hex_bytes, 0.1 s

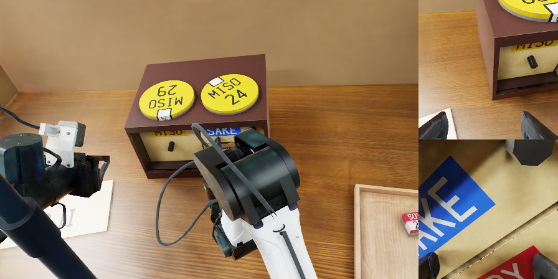R -55 606 564, 7 5 100, 75 66 -8, 62. L -315 496 471, 23 47 85, 96 0 -26, 51. Camera 700, -12 71 70, 99 16 0

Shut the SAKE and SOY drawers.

800800800800800800595800800800800800800753
